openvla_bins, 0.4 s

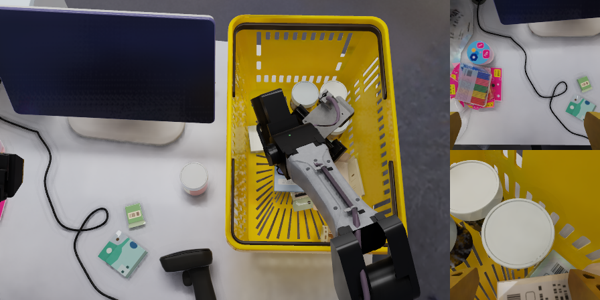R 191 -34 1090, 53 -19 83, 66 70 -27, 63. L -360 19 813, 5 -14 99, 99 11 -3, 94. Camera 1088, 0 -33 -94

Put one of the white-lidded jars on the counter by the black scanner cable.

128 128 128 128 128 128 169 128 128 128 128 128 128 255
